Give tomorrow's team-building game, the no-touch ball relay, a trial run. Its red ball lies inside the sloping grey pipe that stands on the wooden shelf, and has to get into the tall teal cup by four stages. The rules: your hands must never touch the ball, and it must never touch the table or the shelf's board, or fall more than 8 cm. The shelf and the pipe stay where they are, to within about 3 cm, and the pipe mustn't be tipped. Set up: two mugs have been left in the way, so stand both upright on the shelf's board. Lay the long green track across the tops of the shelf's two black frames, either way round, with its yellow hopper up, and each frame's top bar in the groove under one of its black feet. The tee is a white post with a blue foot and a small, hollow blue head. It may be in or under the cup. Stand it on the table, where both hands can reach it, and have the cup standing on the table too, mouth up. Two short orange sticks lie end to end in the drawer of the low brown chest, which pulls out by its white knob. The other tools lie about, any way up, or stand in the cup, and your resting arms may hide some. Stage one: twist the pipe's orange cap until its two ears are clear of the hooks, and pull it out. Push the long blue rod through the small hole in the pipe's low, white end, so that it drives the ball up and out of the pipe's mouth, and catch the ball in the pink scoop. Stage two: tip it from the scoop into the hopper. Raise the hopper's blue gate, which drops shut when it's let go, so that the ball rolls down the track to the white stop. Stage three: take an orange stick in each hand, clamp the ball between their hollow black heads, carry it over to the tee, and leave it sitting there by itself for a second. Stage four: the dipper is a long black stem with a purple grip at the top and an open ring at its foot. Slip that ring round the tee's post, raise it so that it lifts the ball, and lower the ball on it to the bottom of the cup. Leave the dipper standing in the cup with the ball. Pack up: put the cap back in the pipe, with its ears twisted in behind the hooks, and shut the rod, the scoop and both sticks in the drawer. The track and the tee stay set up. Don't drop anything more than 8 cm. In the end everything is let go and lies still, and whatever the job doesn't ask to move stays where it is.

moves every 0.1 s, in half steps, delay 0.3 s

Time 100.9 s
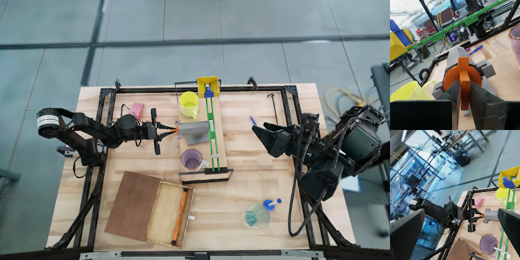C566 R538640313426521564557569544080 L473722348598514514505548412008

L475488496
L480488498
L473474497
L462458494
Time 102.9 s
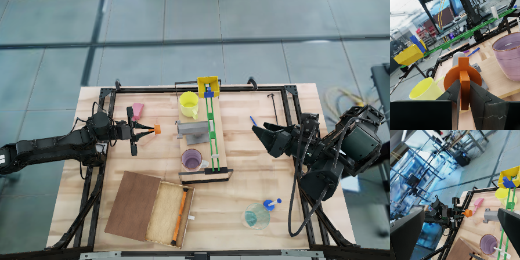C566 R538640313426521564557569544080 L454710344598515514505548412008

hold
hold
hold
L501502502498500504493
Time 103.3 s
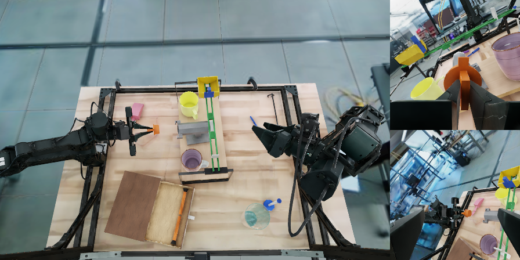C566 R538640313426521564557569544080 L453710344598515514505548412008

L504508507493496511493
L510518517486492520493
L512528525480488530493
L514540533473484538493
L512548537468482546493
L507556540467478551493
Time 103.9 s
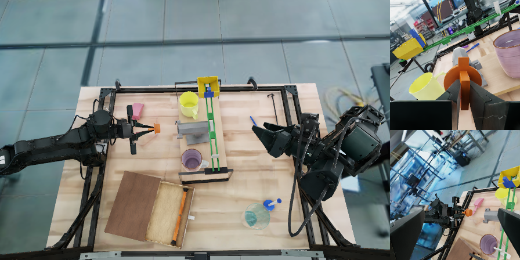C566 R538640313426521564557569544080 L454711346596524516504543410008

L500562541465476555493
L495564540465472557493
L489566536465472559493
L482562533467472560493
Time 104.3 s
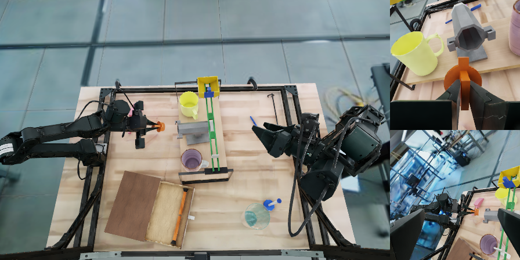C566 R538640313426521564557569544080 L456722353579559518505523403008

L476560530469472559493
L473554525473476554493
L472546520476478551493
L472538516480480546493
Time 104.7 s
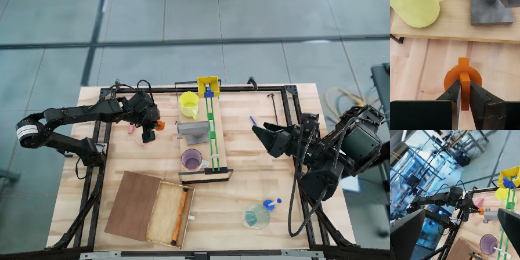C566 R538640313426521564557569544080 L454734361544589513519505402008

L476528511484484537493
L482522508490490527493
L490512506493494516493
L497504502497498506493
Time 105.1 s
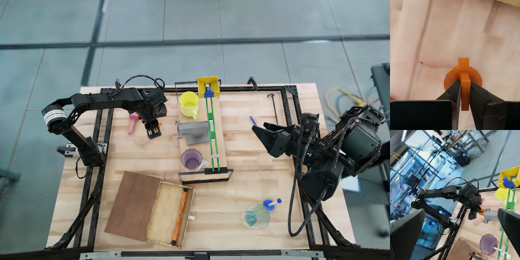C566 R538640313426521564557569544080 L450743365511599502533499405008

hold
hold
hold
hold
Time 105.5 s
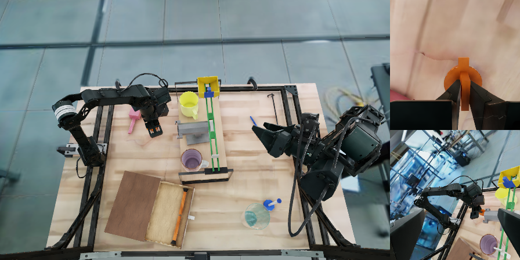C566 R538640313426521564557569544080 L448745366501600498536498407008

L499510498
L500518500
L500522500
L500520500
L500516500
L498514501
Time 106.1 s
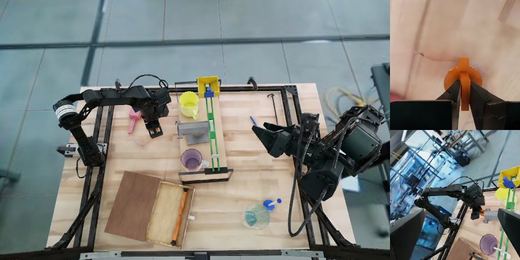C566 R538640313426521564557569544080 L448747365501600498536498407008

L500508500500500500518
L499504498500500500518
L500500500500500500514
hold
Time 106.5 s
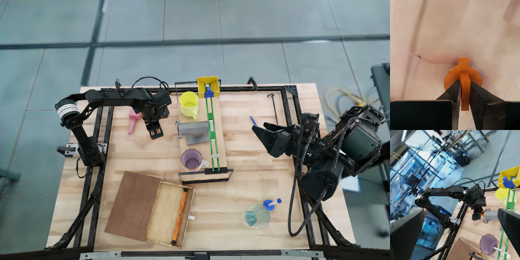C566 R538640313426521564557569544080 L448750366501600498536498407009

hold
hold
hold
L499478498
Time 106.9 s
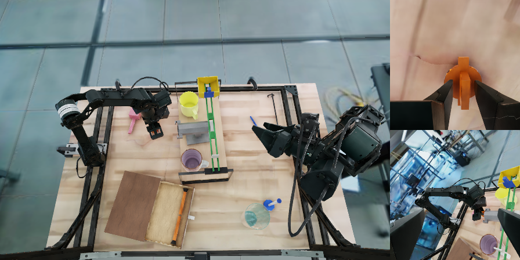C566 R538640313426521564557569544080 L448750365501600498536498407024

L499456498
L497450499
L500452500
L500472500
L500490500
hold
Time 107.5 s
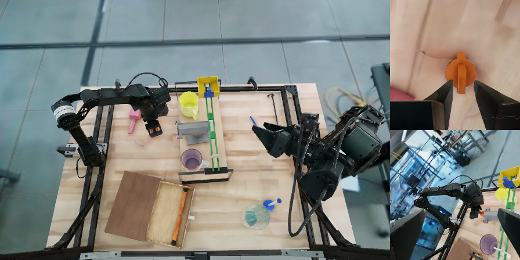C566 R538640313426521564557569544080 L448743365501600498536498407024

hold
R499508494499496498500
R493532472501488490500
R493562444501478478500
R497594419503468466500
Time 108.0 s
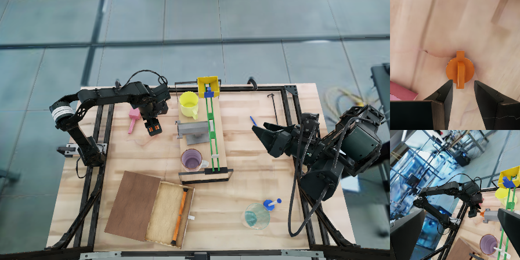C566 R538640313426521564557569544080 L448740365501600498536498407024

R508622401506458458500
R526644393509452451500
R547660393510450446500
R568668401514450444500
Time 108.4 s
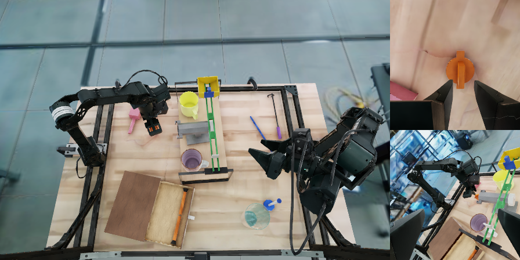C566 R538655301421533551560558555080 L448740366501600498536498407024

R586670416514450444500
R598664437517452444500
R602648458517456449500
R599628476516462456500
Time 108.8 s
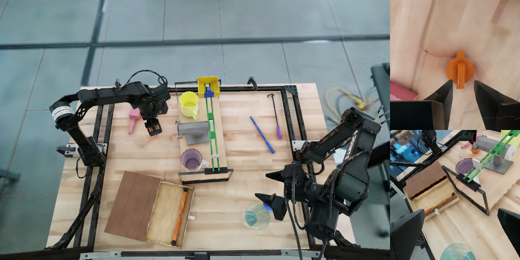C566 R549686281425560529554530579081 L448740366501600498536498407024

R587604492513470463500
R567576501509478472500
R540544502504488484500
R516516500501494495500
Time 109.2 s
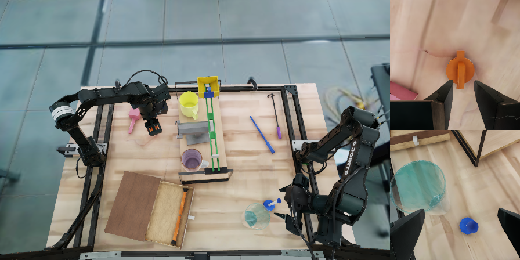C566 R570714274443580517535505593081 L448740366501600498536498407024

R502502499
R502500499
hold
hold
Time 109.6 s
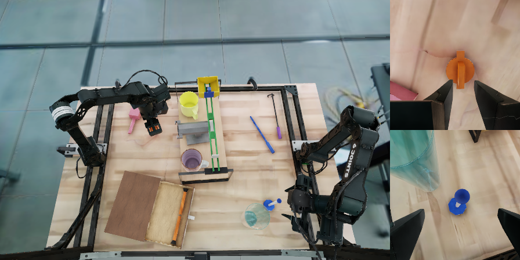C566 R577722275450585516528498596081 L448740366501600498536498407024

hold
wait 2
R495510503500500500464
R490518503500498500464
R487522505500498500467
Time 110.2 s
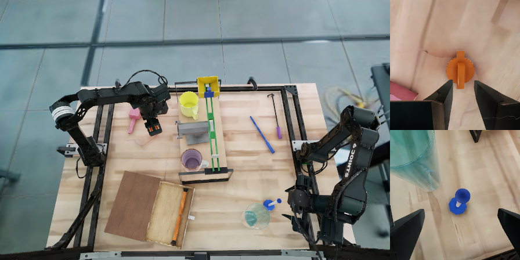C566 R577722274450585516527499596081 L448740366501600498536498407024

R488522502500498500486
R488524502500498500494
R488524502
R488524502
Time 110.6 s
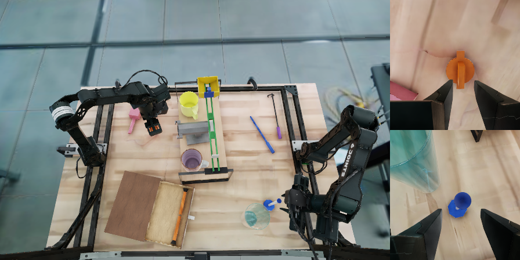C566 R575725275449585515527499596040 L448740366501600498536498407024

R488522502
R488518502
R490516503
R496510500500500500464
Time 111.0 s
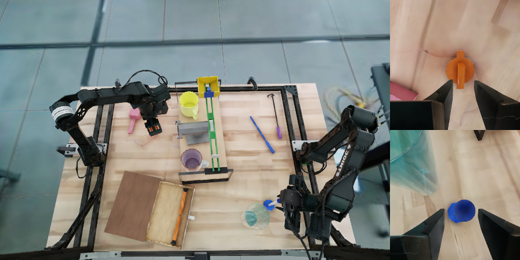C566 R573730276449585515526499597036 L448740366501600498536498407024

R498504501500500500464
R500500500500500500477
R500500500500500500493
R500502500500500500493
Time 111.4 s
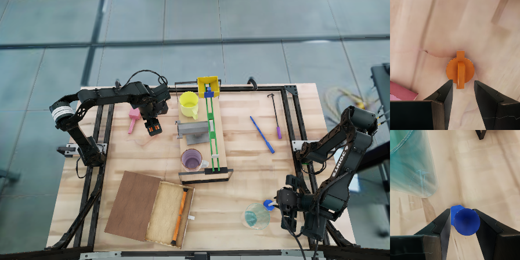C566 R571732277449585515526499597016 L448740366501600498536498407024

R500500500500500500493
R500486500
R498470501
R487452517498506501493
R477442532500510500493
R474438547500512500493
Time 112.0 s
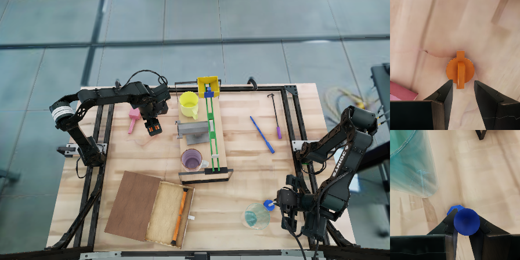C566 R571731277450585515526499597008 L448740366501600498536498407024

R473440554500514500493
R480448553498512501493
R485456546498510501493
R493476525
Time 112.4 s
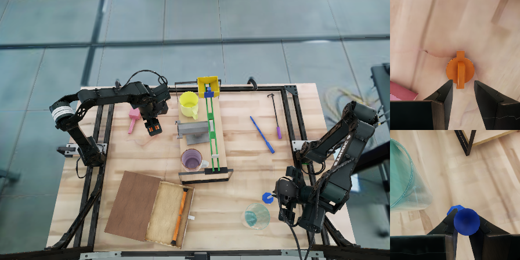C566 R567720284451585518532498595008 L448740366501600498536498407024

R498492508
hold
hold
hold
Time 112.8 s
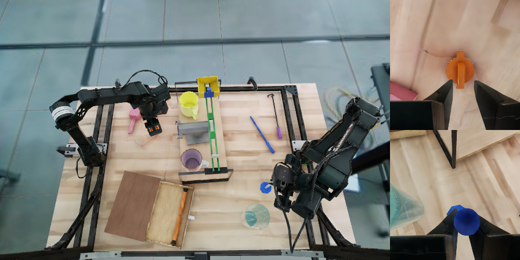C566 R564713291452585521537499593008 L448740366501600498536498407024

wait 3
R490500494
R464504481500504500493
R431514468500508500493
R400526463500510500493
R379538465500510500493
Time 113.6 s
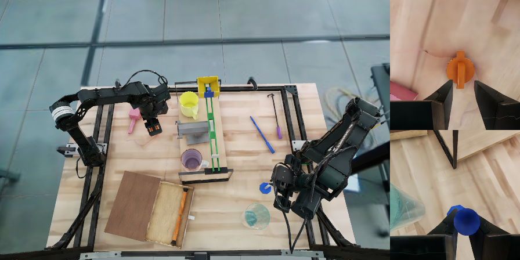C566 R563713290452585521538499592008 L448740366501600498536498407024

R370548473500510500493
R377552487499510503493
R400546497499508503492
R435532503
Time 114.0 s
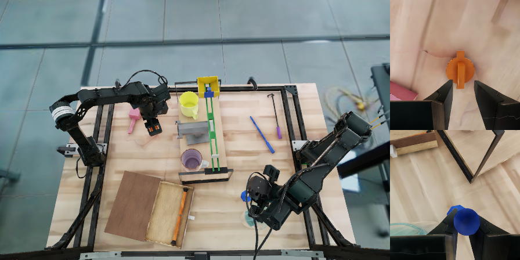C566 R542719283454585524544499590008 L448740366501600498536498407024

R472514500
R495504499
hold
hold
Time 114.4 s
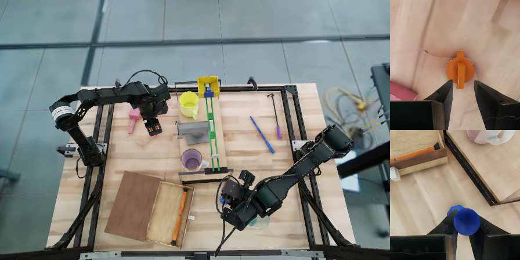C566 R525728283454585526548500588008 L448740366501600498536498407024

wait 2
R500508500
R500514500
R500518500
R500520500
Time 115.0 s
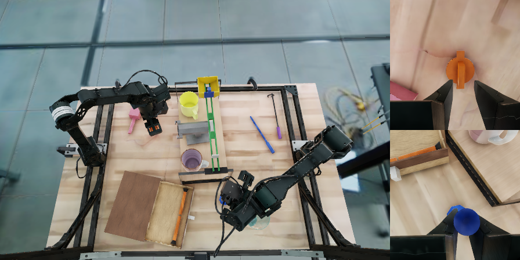C566 R525728283454585526548499588008 L448740366501600498536498407024

R500516500
R500514500
R500506500502500499518
R500502500502500499518
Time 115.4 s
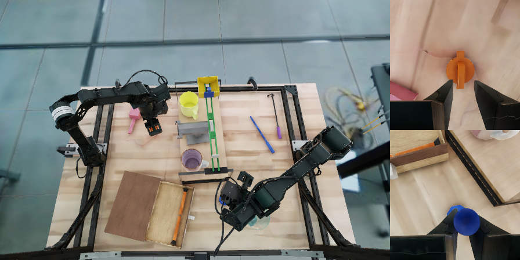C566 R525732283454585526548499588008 L448740366501600498536498407024

R500502500500502500514
hold
hold
hold
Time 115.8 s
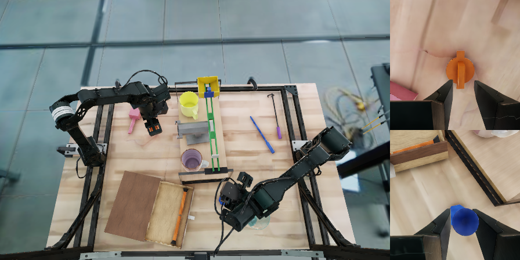C566 R525733283454585526548499588025 L448740366501600498536498407024

hold
R510482494
R519462489
R522454485
R522458490
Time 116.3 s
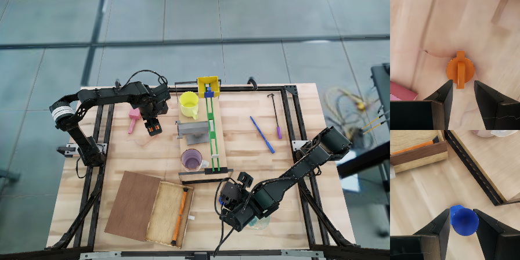C566 R525732282454585526549499587025 L448740366501600498536498407024

R511476496
R505490497
hold
hold
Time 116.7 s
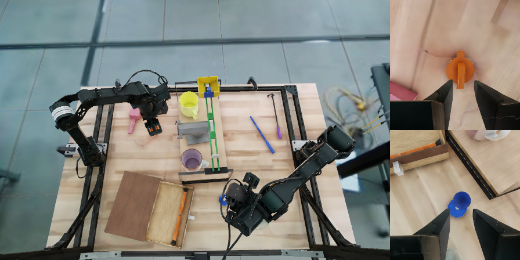C566 R529725280454585526549499587025 L448740366501600498536498407024

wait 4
L493500504500492500500
L477502508500476500500
L453504515498452501500
L433506520498432501500
L422508521497420499500
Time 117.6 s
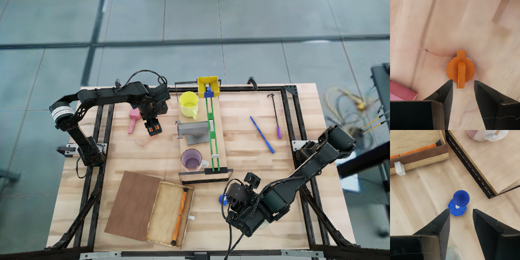C566 R529724280454585526549499587025 L447741366501600498539498408024

L418510514497416499500
L422512508498418501500
L430512503500426500500
L444512499500440500500
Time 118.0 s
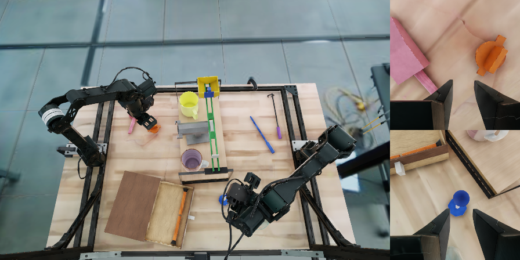C566 R529724280454585526549499587025 L432742371501600498582498443024

L465508499500464500500
L487502501500486500500
hold
hold
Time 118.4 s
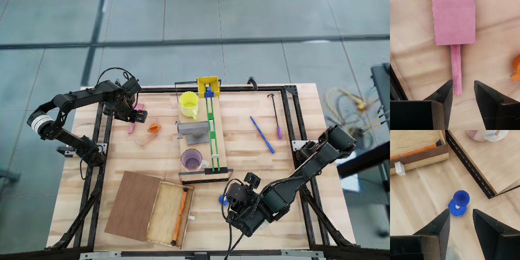C566 R529724280454585526549499587025 L421744371501600498598499479024

hold
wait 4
L501510497500500500511
L502522499500502500511
L501528497500502500509
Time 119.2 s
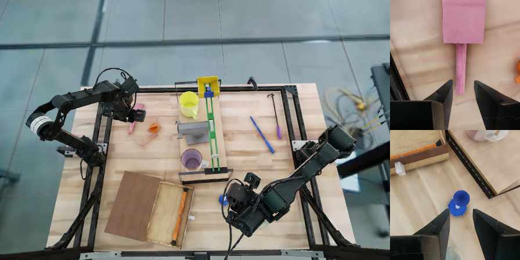C566 R529724280454585526549499587025 L420744371501600498598499482024

L499528498
L499528498
L500528500
L500528500
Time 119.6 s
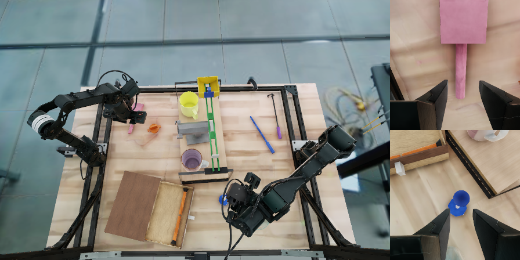C566 R529724280454585526549499587025 L420748371501600499598499481036

L500526500
L500524500
L500520500
L500512500500500500463
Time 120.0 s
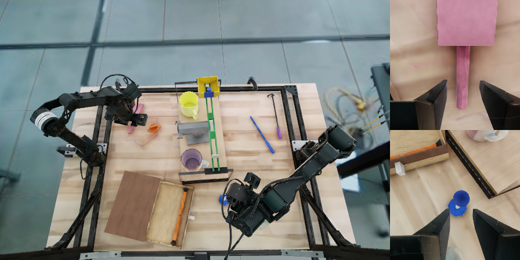C566 R529724280454585526549499587025 L420753371501600499598499481037

L500504500500500500463
L500502500500500500476
L499502498498500501488
L499500498498500501488
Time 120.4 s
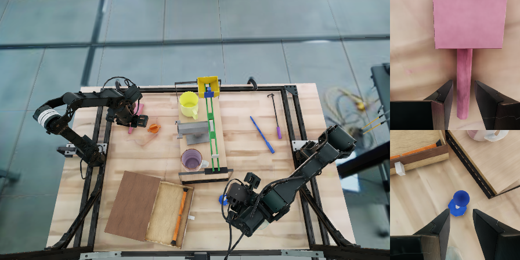C566 R529724280454585526549499587025 L420756371501600499598499481014

L500500500500500500488
L502482499500502500490
L503466498
L523458501503512498490
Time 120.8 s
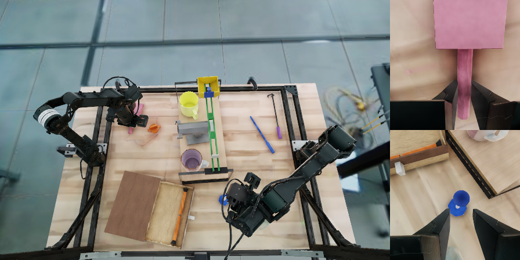C566 R529724280454585526549499587025 L420756371501600499598499481014

L539458503507518496490
L560450500510526494490
L571444496511532496490
L579442485512536493490
